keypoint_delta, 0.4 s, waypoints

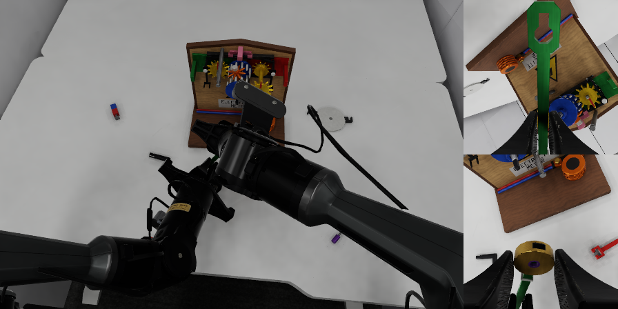R 3 487 309, -7 79 61, 88 34 -34, 30. L -42 533 282, 21 43 88, -75 -51 43, 7. Camera 702, 0 87 50, 100 0 0

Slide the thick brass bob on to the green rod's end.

R493507496529509492476489512 L500500500505503497494496503
